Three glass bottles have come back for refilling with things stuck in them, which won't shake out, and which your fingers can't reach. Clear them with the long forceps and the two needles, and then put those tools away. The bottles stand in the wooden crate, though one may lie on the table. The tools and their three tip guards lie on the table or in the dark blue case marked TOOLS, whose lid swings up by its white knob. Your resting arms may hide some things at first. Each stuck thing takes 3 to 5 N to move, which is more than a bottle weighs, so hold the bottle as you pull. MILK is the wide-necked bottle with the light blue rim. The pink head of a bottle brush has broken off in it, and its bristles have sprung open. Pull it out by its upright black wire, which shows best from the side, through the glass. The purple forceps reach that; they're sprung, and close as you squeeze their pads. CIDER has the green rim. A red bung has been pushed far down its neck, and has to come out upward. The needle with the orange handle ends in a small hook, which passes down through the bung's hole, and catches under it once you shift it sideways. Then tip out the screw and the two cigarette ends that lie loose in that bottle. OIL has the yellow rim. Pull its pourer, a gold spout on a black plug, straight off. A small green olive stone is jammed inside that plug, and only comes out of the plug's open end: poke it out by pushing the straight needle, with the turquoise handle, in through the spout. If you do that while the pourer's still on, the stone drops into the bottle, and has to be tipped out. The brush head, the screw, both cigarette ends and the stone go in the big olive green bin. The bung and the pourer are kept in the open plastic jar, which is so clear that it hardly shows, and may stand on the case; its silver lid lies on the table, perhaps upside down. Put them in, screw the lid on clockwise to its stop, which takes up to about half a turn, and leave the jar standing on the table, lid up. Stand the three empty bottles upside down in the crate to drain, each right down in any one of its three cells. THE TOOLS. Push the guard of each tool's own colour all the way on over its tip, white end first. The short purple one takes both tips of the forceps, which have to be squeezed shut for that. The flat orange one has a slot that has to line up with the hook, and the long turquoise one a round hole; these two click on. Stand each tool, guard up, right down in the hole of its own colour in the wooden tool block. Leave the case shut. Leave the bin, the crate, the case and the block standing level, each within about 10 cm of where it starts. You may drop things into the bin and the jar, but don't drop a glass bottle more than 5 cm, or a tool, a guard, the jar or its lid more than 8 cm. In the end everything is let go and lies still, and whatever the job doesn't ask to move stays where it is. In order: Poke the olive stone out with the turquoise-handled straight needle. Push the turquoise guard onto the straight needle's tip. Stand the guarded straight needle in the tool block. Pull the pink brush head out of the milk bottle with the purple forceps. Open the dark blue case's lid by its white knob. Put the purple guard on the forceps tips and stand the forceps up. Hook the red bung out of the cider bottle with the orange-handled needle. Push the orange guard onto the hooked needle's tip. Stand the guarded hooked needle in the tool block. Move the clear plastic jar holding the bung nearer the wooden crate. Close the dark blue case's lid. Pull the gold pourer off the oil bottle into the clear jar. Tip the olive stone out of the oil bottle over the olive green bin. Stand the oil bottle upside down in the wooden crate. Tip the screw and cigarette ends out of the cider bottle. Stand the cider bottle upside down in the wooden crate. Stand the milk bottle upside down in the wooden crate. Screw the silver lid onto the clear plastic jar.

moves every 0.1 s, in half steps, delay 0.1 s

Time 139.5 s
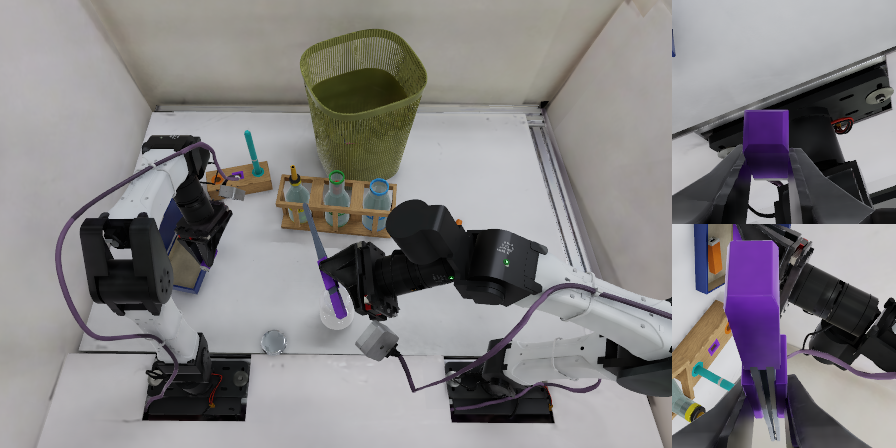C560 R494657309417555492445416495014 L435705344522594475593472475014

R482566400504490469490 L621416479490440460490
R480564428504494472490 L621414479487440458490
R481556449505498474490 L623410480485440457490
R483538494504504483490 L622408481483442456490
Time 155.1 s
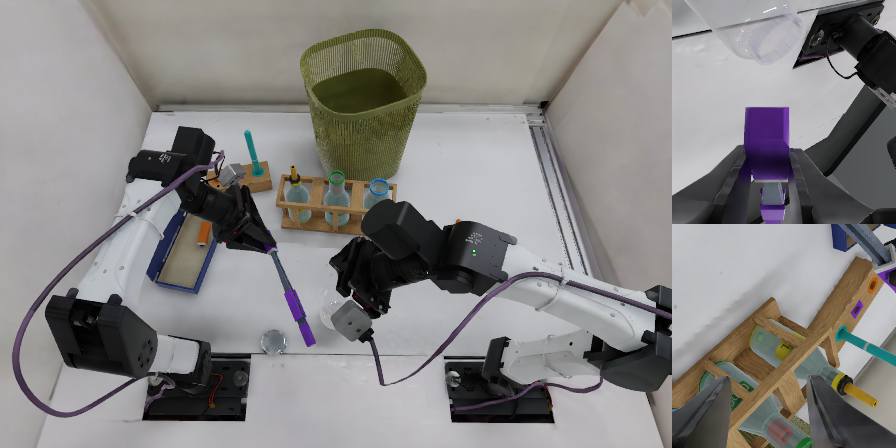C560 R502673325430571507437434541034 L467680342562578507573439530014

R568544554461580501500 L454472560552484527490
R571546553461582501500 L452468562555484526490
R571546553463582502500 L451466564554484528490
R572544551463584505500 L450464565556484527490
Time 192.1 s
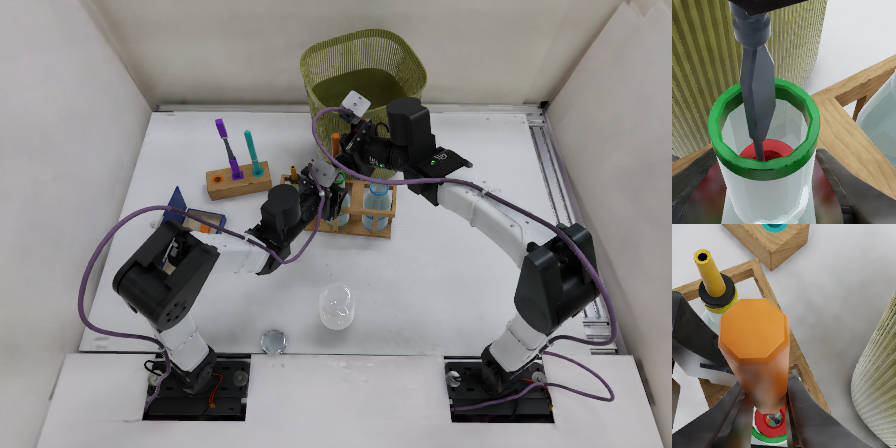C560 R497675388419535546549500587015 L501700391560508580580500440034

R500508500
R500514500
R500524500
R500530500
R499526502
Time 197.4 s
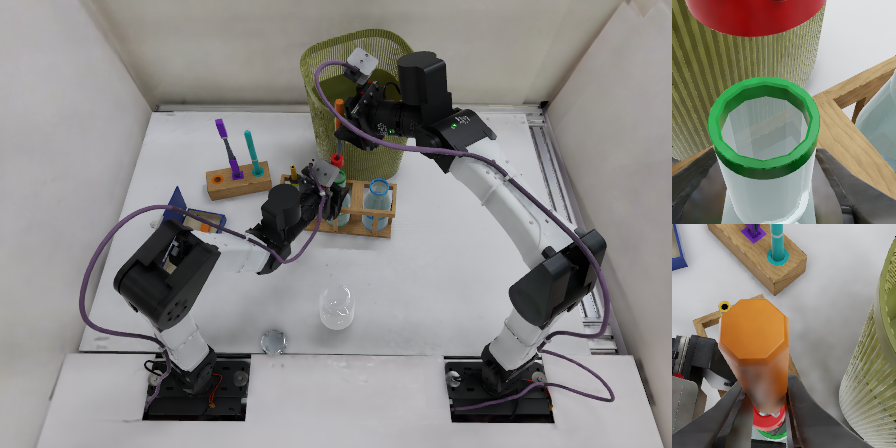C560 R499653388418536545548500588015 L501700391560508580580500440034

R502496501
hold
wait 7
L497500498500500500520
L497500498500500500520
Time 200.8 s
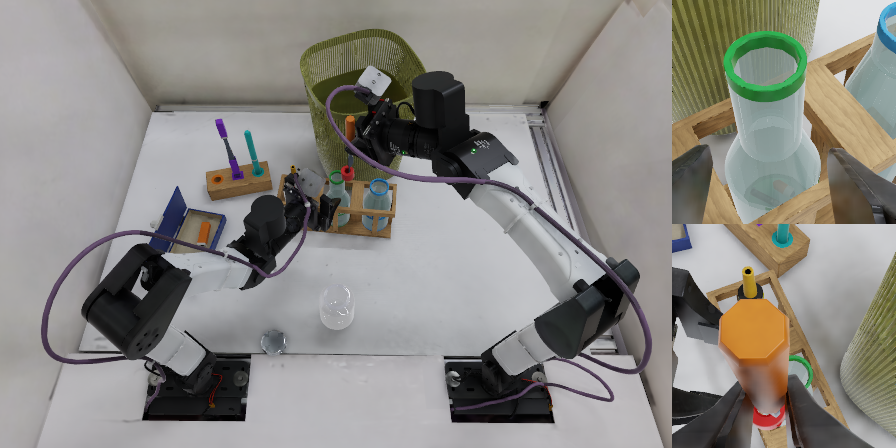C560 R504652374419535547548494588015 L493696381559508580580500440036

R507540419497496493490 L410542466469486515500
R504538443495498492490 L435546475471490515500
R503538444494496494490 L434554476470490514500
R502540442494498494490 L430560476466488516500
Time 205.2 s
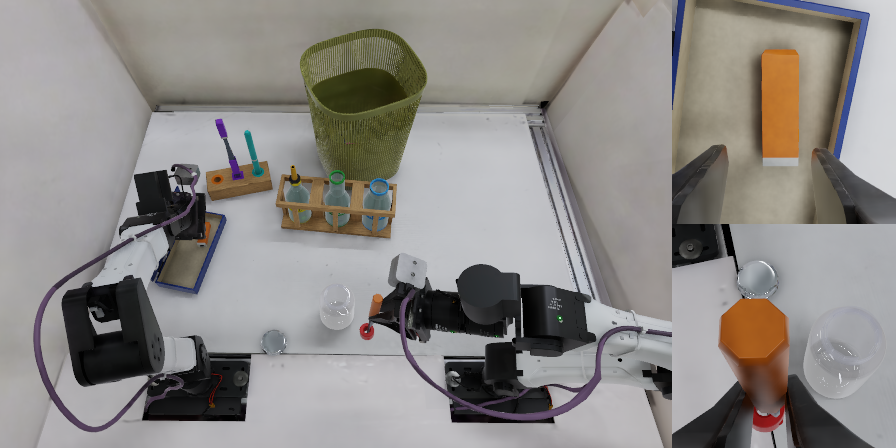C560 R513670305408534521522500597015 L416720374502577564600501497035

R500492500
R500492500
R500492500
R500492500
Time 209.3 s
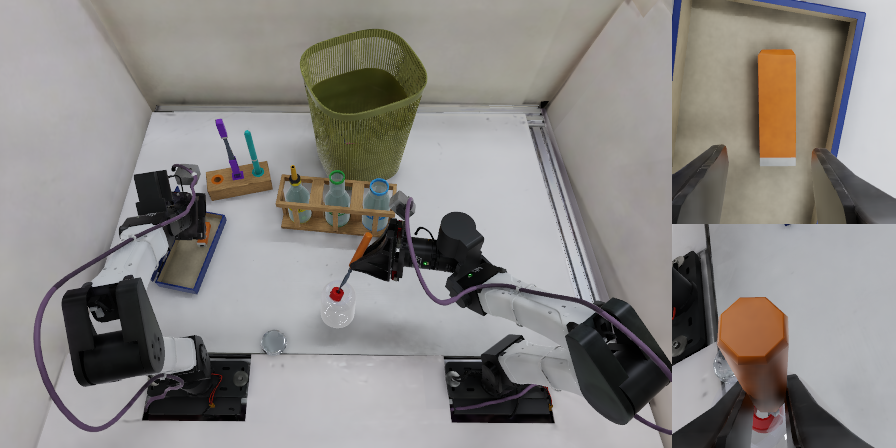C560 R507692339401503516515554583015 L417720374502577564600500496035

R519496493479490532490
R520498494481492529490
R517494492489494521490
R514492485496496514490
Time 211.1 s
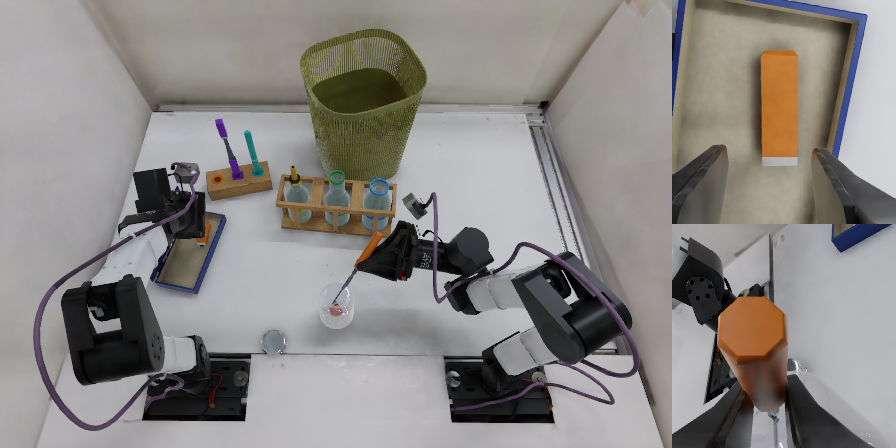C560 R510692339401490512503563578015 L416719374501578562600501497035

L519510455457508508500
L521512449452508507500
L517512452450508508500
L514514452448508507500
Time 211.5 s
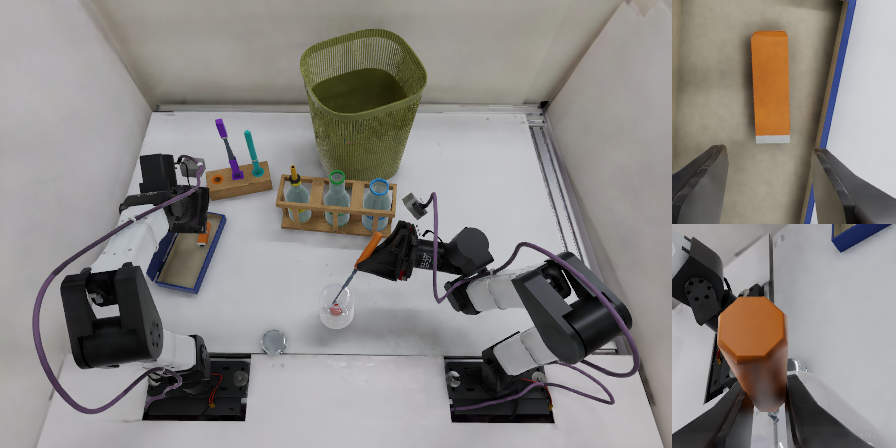C560 R510692339401490512503563578015 L418718373501587550600502494035

L514516457446508506500
L513518458445508505500
L511524462442508505500
L507526464440506504500
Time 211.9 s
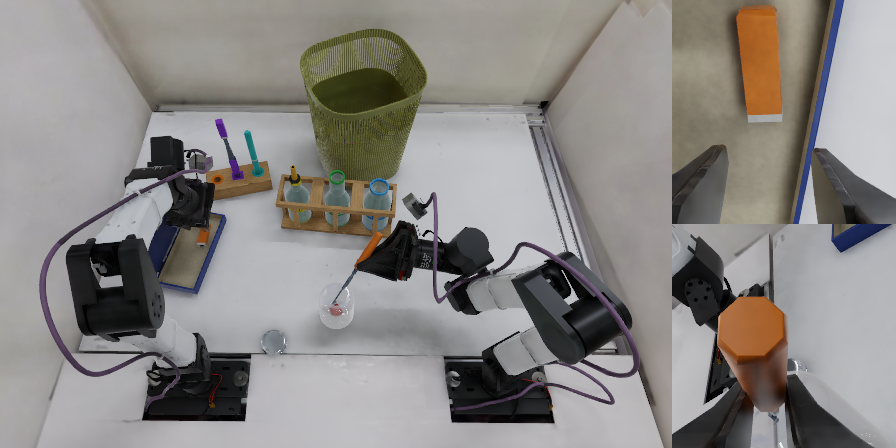C560 R510692339401490512503563578015 L419719373501595531600502491035

L498532470437504505500
L492534471436502504500
L496526466448502502500
L495520463456502502500
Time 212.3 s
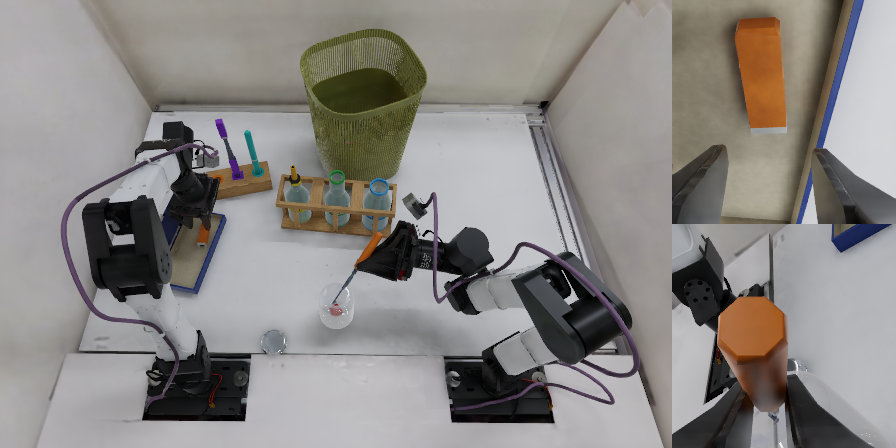C560 R510692339401490512503563578015 L418724377500600509600501491035

L495512461460502503500
L494508472465502503500
L496512476467502503500
L498512466470504502500
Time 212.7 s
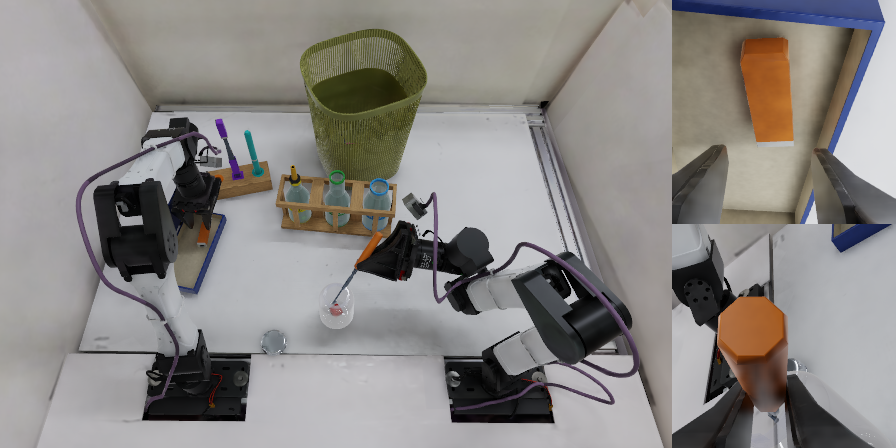C560 R510692339401490512503563578015 L417726378499600500600501491035

L499510461476504501500
L502510461480504501500
L502510463483504501500
L501510465483502501500
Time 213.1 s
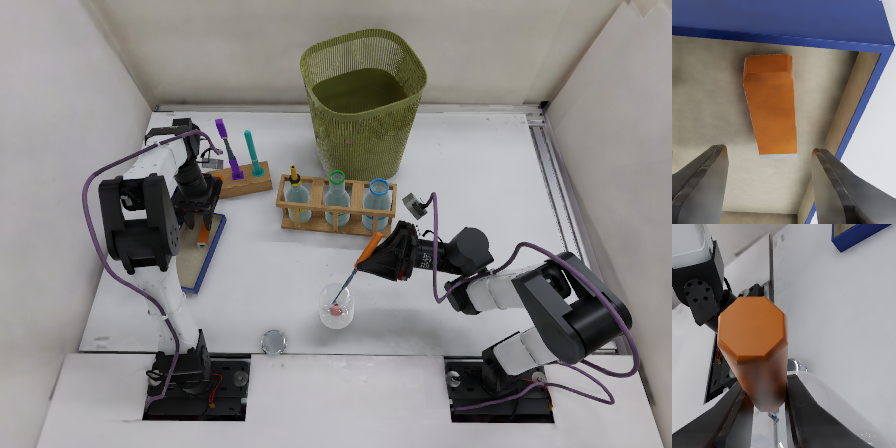C560 R510692339401490512503563578015 L417728378499600496600500490035

L502514463483502501500
L502512463483502501500
L502510463483502501500
L502508463483502501500
L502508463483502501500
L502508463483502501500
L502508463483502501500
L503508466484502502500
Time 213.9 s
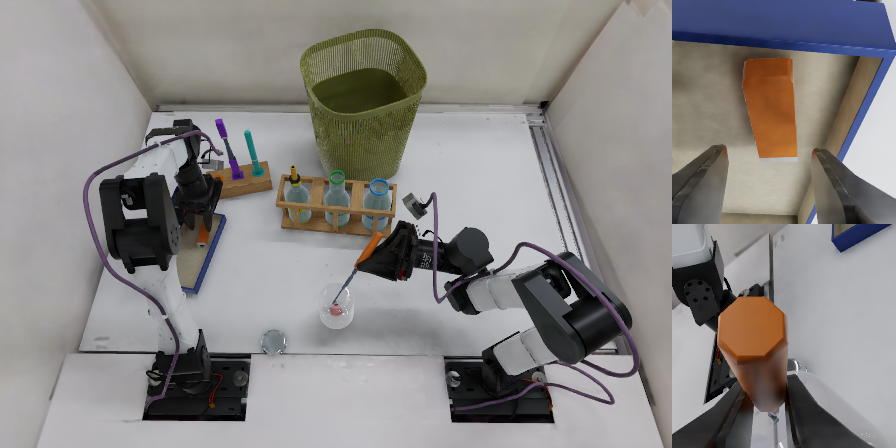C560 R510692339401490512503563578015 L417728377499600495600500490035

L502506468487502501500
L502504475490502501500
L501502484493502500500
L501498496
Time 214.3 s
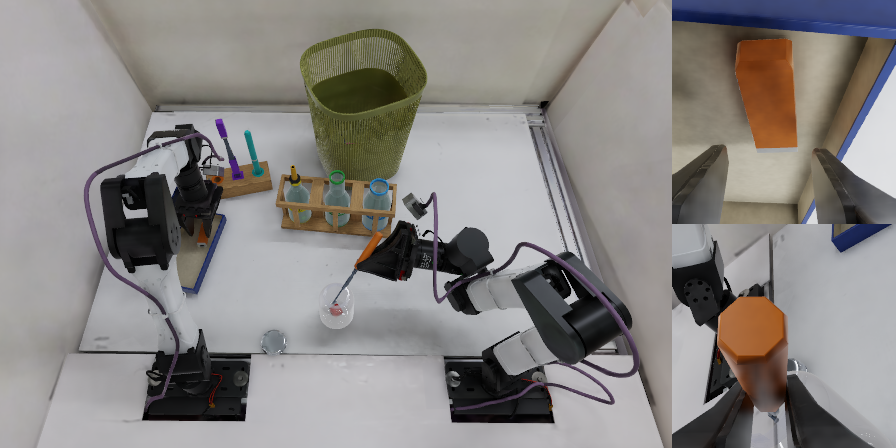C560 R510692339401490512503563578015 L417729373499599489600500490035

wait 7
L499498504
L499498504
L499498504
hold
hold
L499498504
hold
L501502503
L501506503
L501514503
L499522502
L500522500
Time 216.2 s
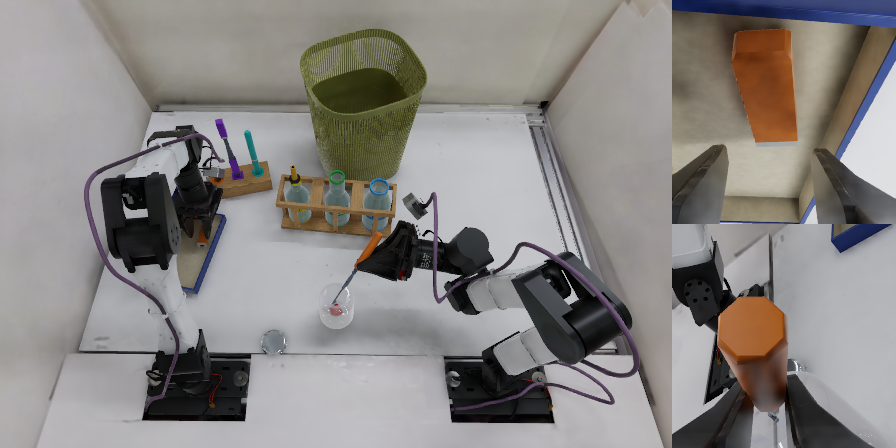C560 R510692339401490512503563578015 L417729373499599488599500489035

L501526496
L502528489
L502530487
L502530487
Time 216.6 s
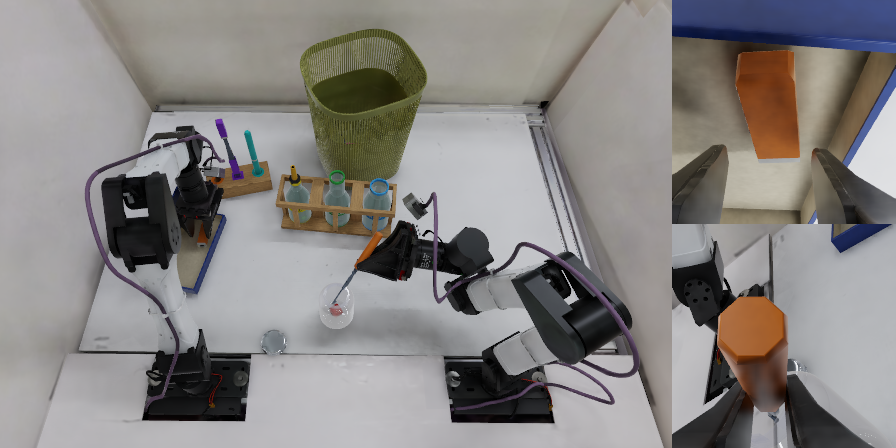C560 R510692339401490512503563578015 L417731374499599489599500489035

L500530488
L500524488
L500520488
L500516488
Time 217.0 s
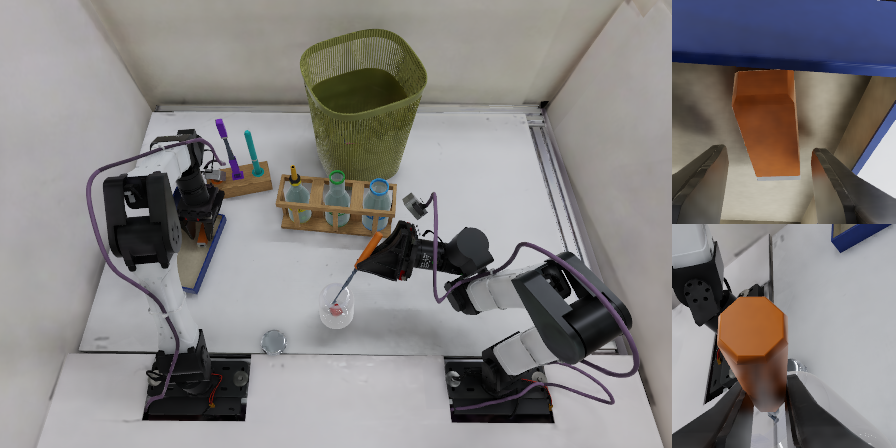C560 R510692339401490512503563578015 L417733374499599489599500489035

L502514487
L502514487
L503514485
L502510489
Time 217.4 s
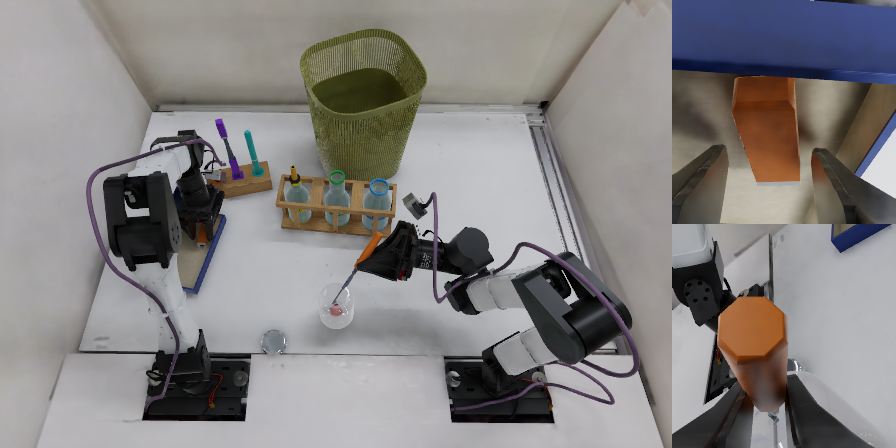C560 R510692339401490512503563578015 L417734373499599489599500489035

L502506494
hold
hold
hold
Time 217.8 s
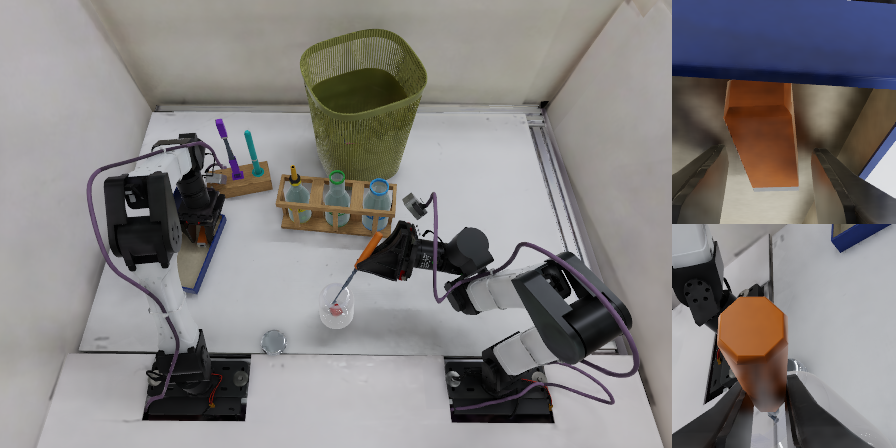C560 R510692339401490512503563578015 L417735372499599488599500489035

hold
L500500500500500500465
L500500500500500500465
L500500500500500500477
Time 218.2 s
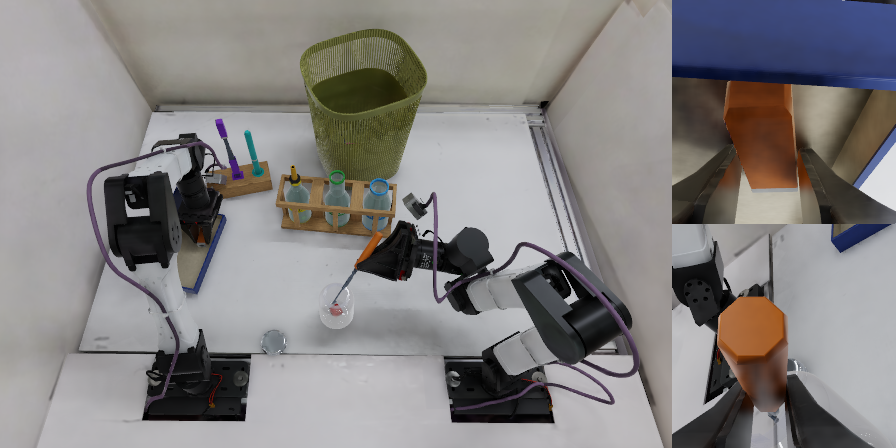C560 R510692339401490512503563578015 L417735372499599488599500489019

L501500498500500500482
L501500498500500500482
L500500500500500500482
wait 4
R500498500498500499490 L501494496
R502498501 L500488493498500499490
R503492502497500498490 L502474487
R505482503497498498490 L501460484496500499490
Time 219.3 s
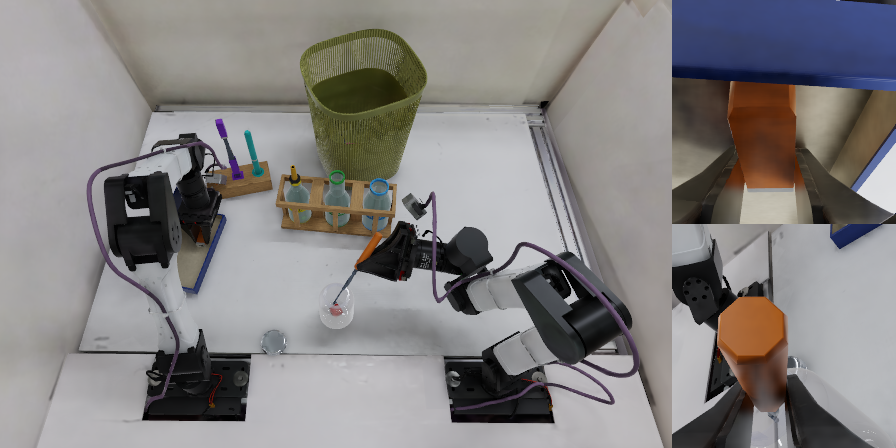C560 R510693339401491513504565576015 L417735372499599488599500489019

R510466507 L504434479
R511452512498498499490 L505410477498500499490
R512436515502496501490 L516390479507492493490
R515426514503496502490 L528378482516484487490
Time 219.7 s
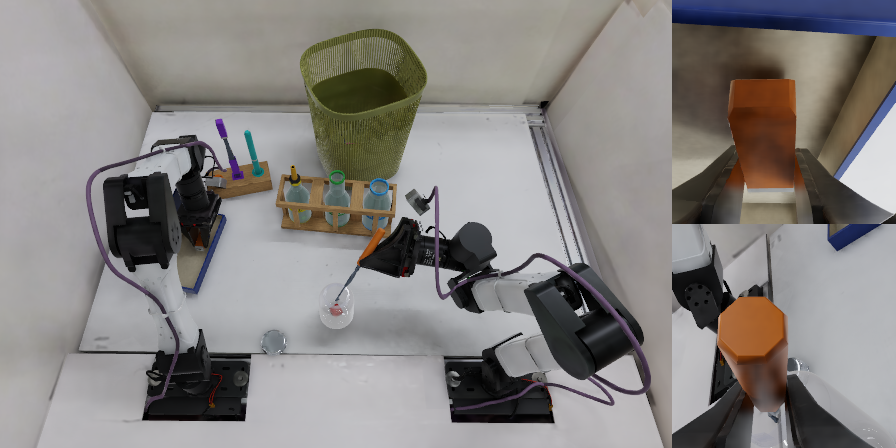C560 R511688340401492514505565576015 L417731368499598483599499489019

R510426511521494501490 L538378482518474483490
R504430505538494501490 L547386478517466478490
R493438496561492502490 L556400479514462475490
R488444492577492502490 L561406483512460474490
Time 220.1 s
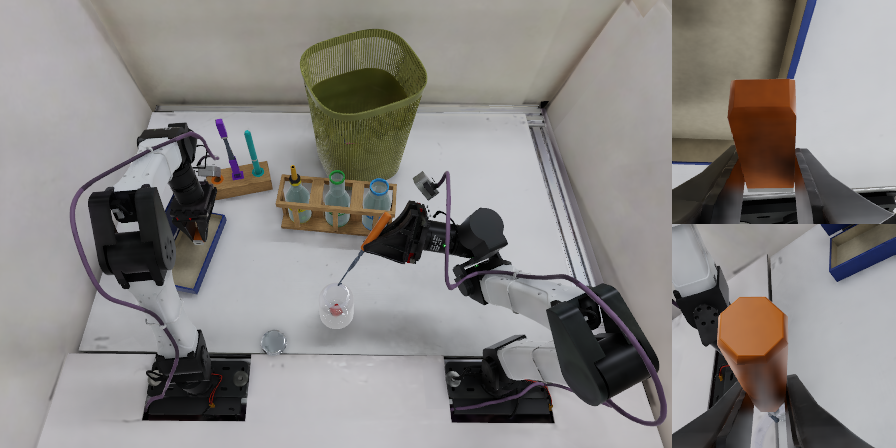C560 R512678343401488513504553584015 L422717365507599490600493499019

R482448488590492504490 L567410489509458475490
R478446486601490506490 L570410495507458474490
R473442480612490508490 L573410502509458472490
R471442479619490511490 L575410506509460472490
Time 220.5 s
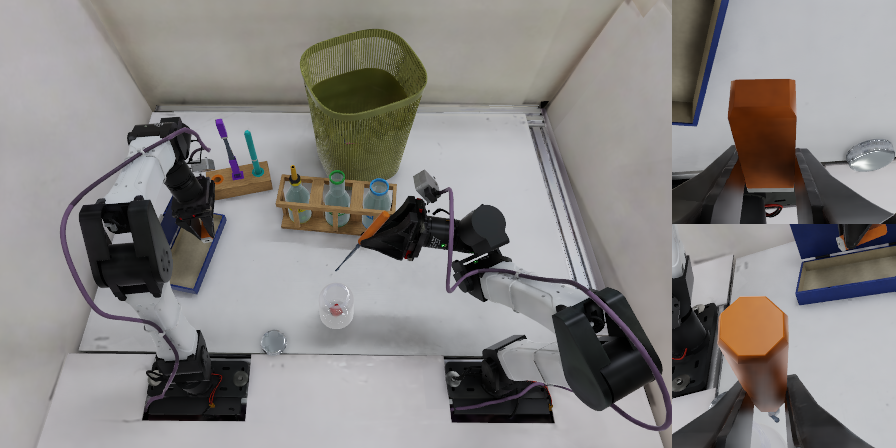C560 R510674342401485505502518598015 L429709363518598493597484518019

R468446479620490514490 L581410507509462472490
R468450479622490515490 L583408508509462472490
R468458484616490516490 L583410511509464472490
R467464485613490516490 L581410512509464472490
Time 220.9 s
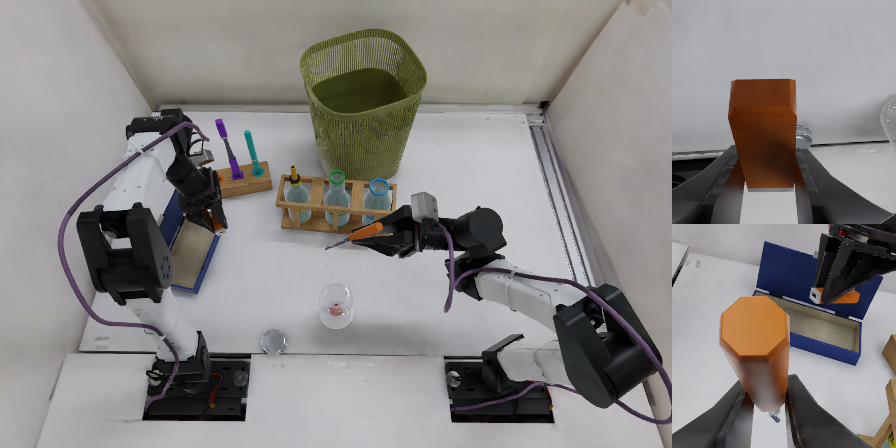C560 R506669339402482492499466594015 L439702364528596498591474533019

R465468487608490518490 L578410512507466474490
R464470486604490520490 L578410512507466474490
R464472489598490521490 L578412512506468473490
R465474492594490521490 L578412512507468471490
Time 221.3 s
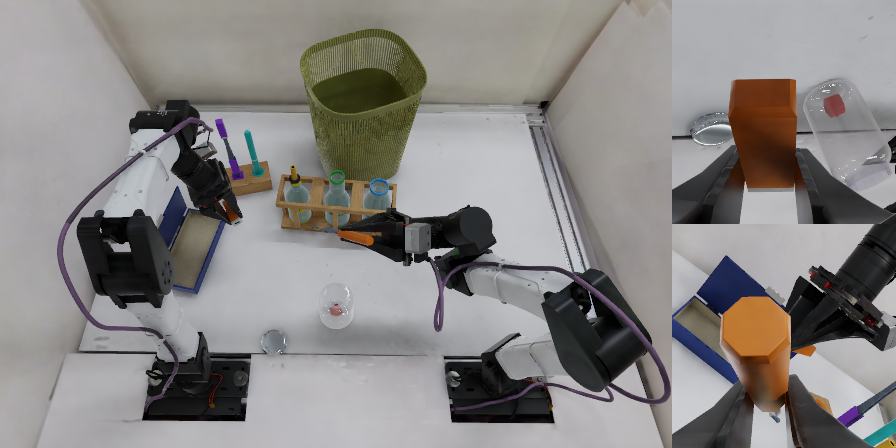C560 R501667339404482479499427569015 L448695366536593502583467545019

R466476497585490520490 L576412511507470471490
R467478500576492519490 L576410511505470470490
R467486507553492513490 L575408513507472471490
R464494515534494510490 L573408516507472471490
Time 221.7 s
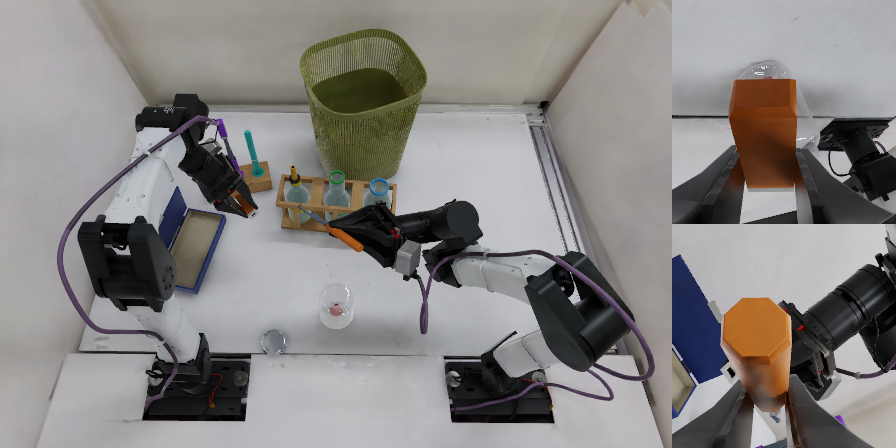C560 R495666341406484470504407538015 L458688367544590505572461558019

R469496515518494505490 L567412515507474471490
R473498516509496504490 L563416517509476472490
R481494507508496503490 L555420514509478475490
R484492502506496502490 L550422516512482477490
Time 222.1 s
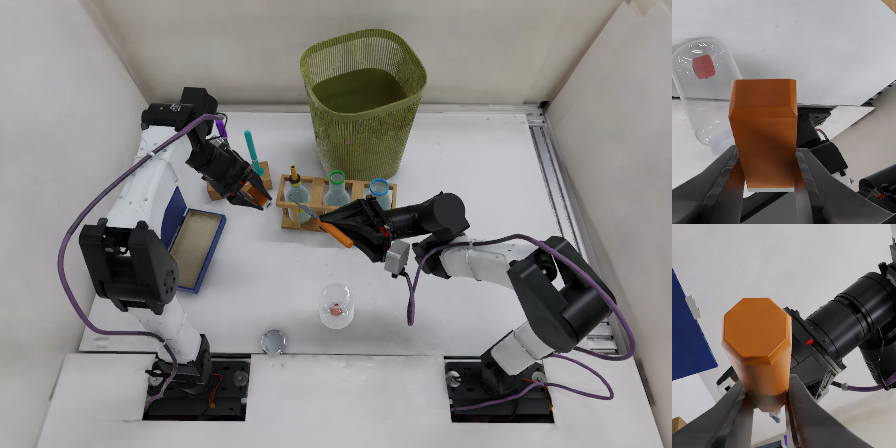C560 R492667344406484470505406533015 L464684368549587507563459566019

R488492497503494502490 L537430512513488480490
R491492496 L528436511515492484490
R491496496 L521442509516496487490
R492496495 L517446506518498488490
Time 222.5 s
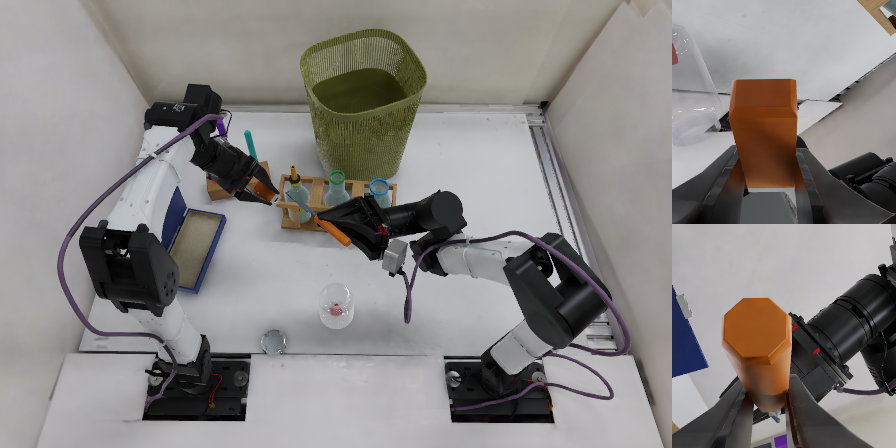C560 R492667344406484469506405531015 L467682369551585509558458570019

R493494493 L518446505518500488490
R494494494 L518446505518500488490
R496498495 L515452503515500491490
L511466502512500493490
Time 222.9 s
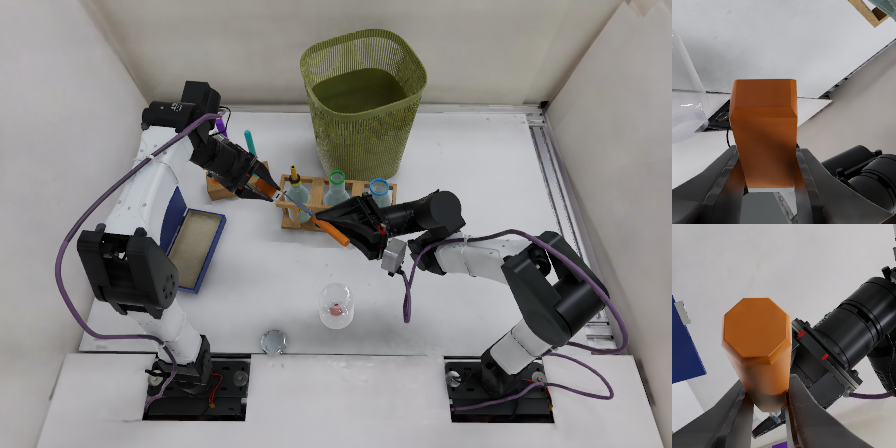C560 R491666343407484467505405531015 L469677369554583514556452567019

L506488502
L501504503
L499510504
L499510502
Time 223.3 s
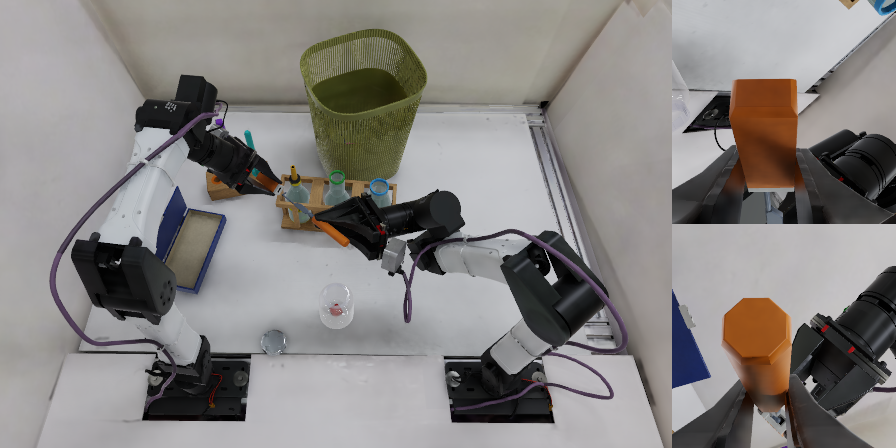C560 R491666343407484467505405532015 L469674370556581517555449566019

L498510503
L499510502
L499510502
L499510502
L499510502
L499510502
L499508502
L497506501
L498504499
hold
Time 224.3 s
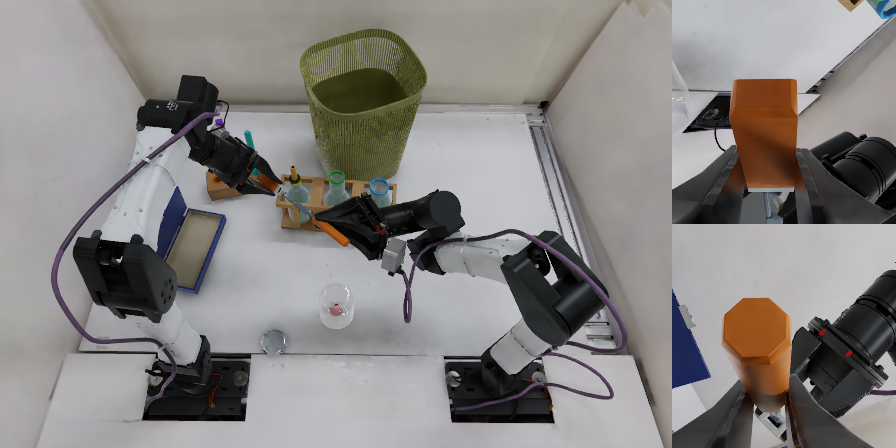C560 R491666343407484467505405532015 L469675370556581516555449566019

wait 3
R499500502
R498502503
R496502507
R495504508
R495504508
R497504505
hold
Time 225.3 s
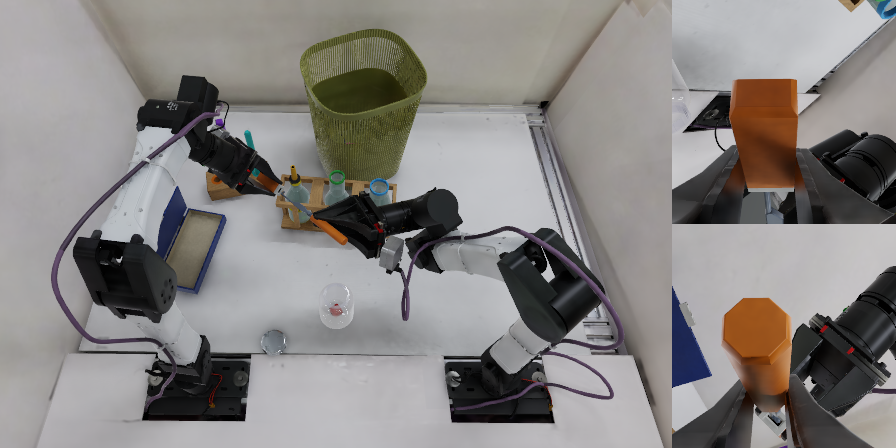C560 R490667344407484467504406533015 L469675370556581516555449566019

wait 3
R498498503
R497500505
R493500507
R492502509
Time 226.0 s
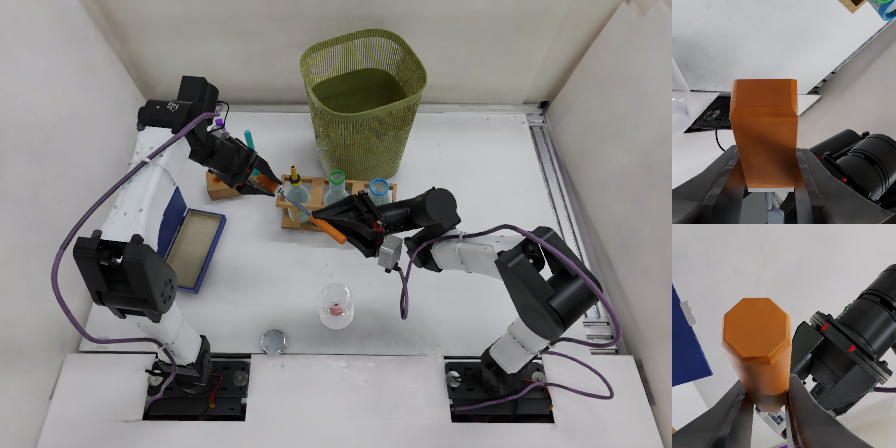C560 R489667345407484467504406533015 L469675370556582516555450567019

R491502511
R489502510
R492502509
R493500507
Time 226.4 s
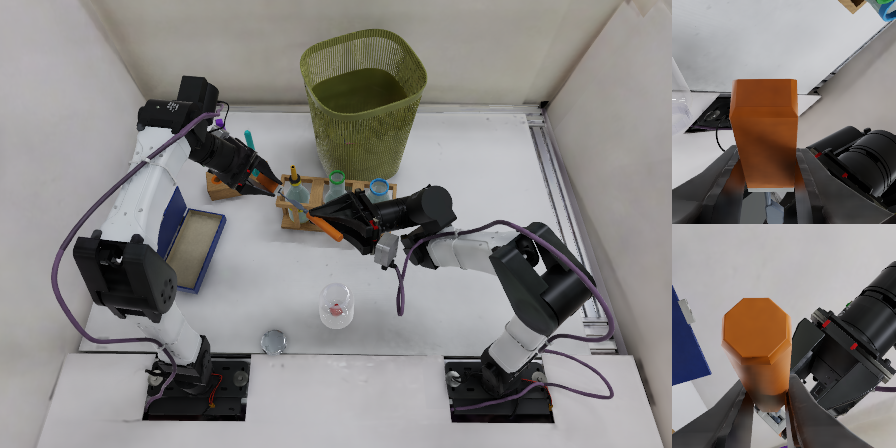C560 R488667347407484466504405532015 L469675370555582516555450567019

R497500505
R498498503
hold
hold
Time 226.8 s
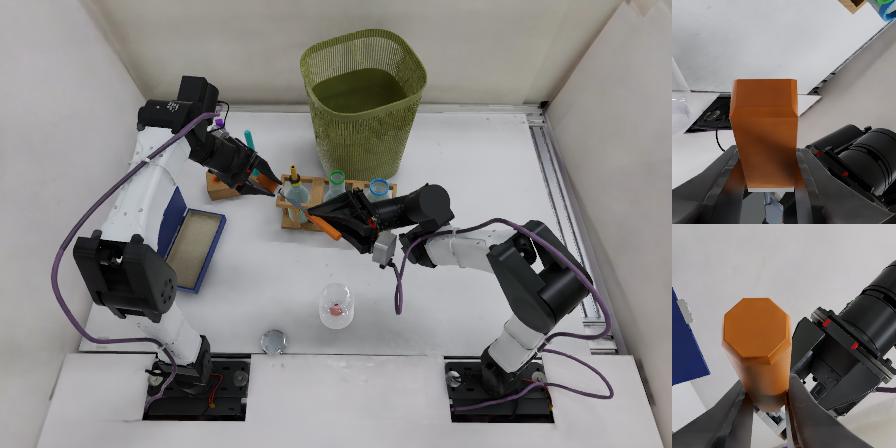C560 R487667347407484466504405532015 L469675370555582516555450567019

R494502506
R488504507
R481508514 L500498500502498504490
R475510517 L498498499507494507490
R472510520 L496498499503490507490
R473508523 L496496499501486503490
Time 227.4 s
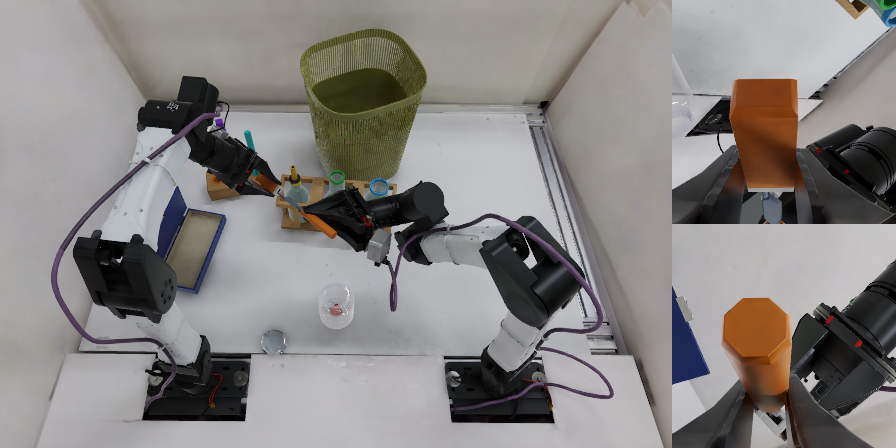C560 R484669349407485466504405532015 L469677369553583516555451568019

R476504525 L498492503498490496490
R474504529 L503492502493496488490
R475504534 L509492497489502483490
R479504539497506501490 L517494492488508482490
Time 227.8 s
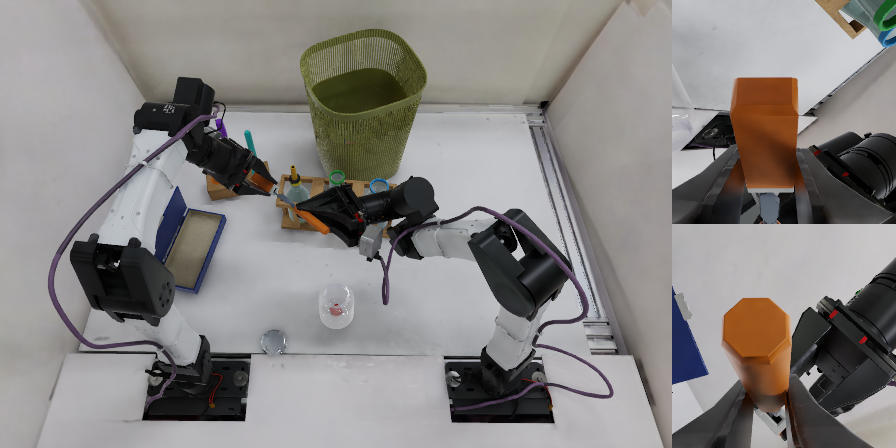C560 R481670352408485464504405530015 L465677371551584520553451570019

R485502538496508499490 L525494488486512481490
R486500536494510501490 L533490483489516481490
R488496537496510502490 L537482479490520479490
R487492539498510503490 L539476477494522480490
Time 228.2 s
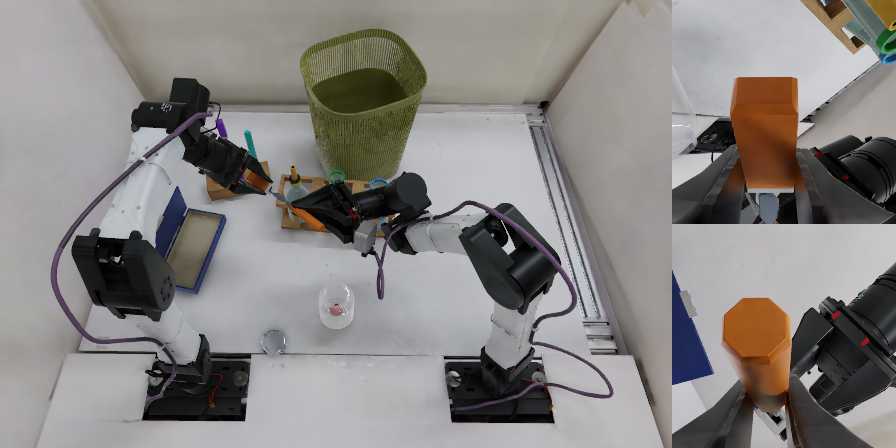C560 R479672354408486463502405531015 L464679373550584519552453571019

R487490539498510503490 L541474477494524480490
R486492536496510502490 L545474472496524481490
R484492535496510502490 L550474468498524484490
R487492532496510502490 L549474465497516486490
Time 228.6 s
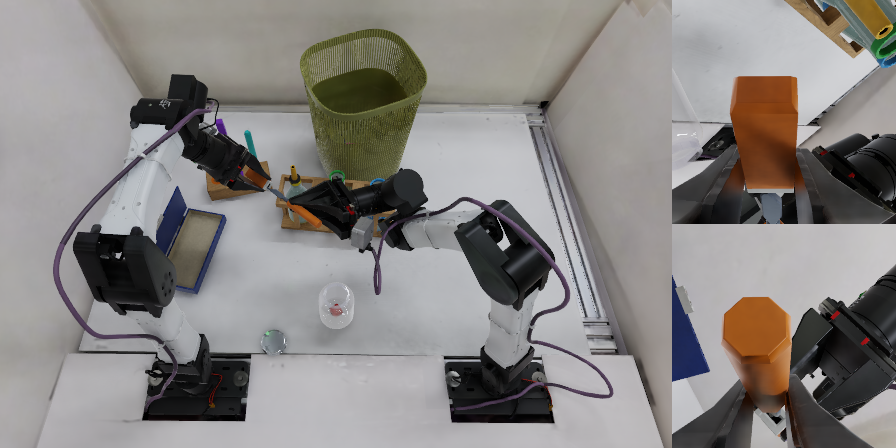C560 R478672356408486462502405530015 L463679375550584521555451567019

R488492530493512503490 L548474462494510487490
R490492530493512503490 L549474461493510486490
R491492528493512503490 L551474459493510486490
R491492528493512503490 L550474456491512485490
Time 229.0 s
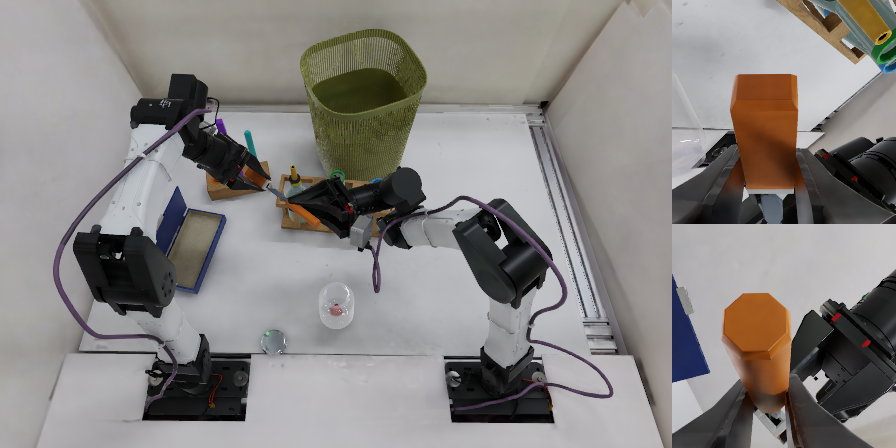C560 R478672356409486462502404529015 L462679375548585522555451567020

R491492528493512503490 L550474456491512485490
R491492528493512503490 L550474456490512482490
R493492526493512503490 L550474456490512482490
R493492526493512503490 L550474456490514482490
R493492526493512503490 L550474456490514482490
R493492526493512503490 L550474456490514482490
R493492526493512503490 L550474456490514482490
R493492526493512503490 L550474456490514482490
R493492526493512503490 L550474456490514482490
R493492526493512503490 L550474456490514482490
R493492526493512503490 L550474456496510488490
R493492526493512503490 L547472457500506493490
R493492526493512503490 L547472457500506493490
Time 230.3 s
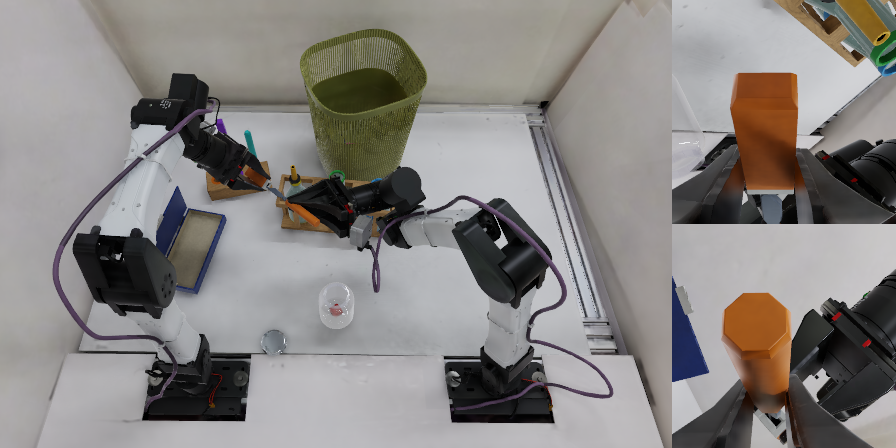C560 R478672356409486462502404529015 L462679375546585523555451568020

R493492526493512503490 L547472457497508491490
R493494526492512502490 L549478458483518475490
R493496526490512501490 L549486458472526463490
R493498526490512501490 L549486458472526463490
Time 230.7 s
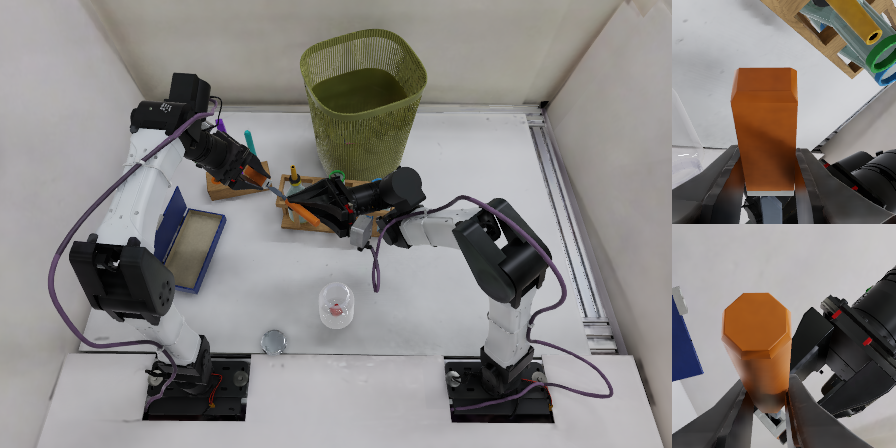C560 R477671356409486462503404529015 L464677374548585523555451567019

R494498524492512502490 L538486470478520471490
R497494519496510502490 L529480474488506482490
R498488513501508506490 L527472470493496488490
R500488512502506504490 L527470472498504492490
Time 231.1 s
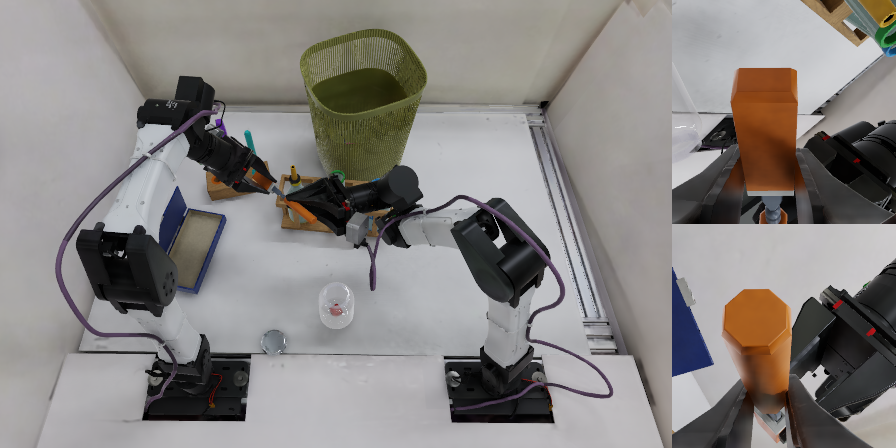C560 R476672359407486466502406534014 L466679374553583517555451568019

R503490507504504505490 L525472473507516497490
R504492505 L519478474501512496490
R502494504 L515480477495504492490
R503494502 L516480475494504491490
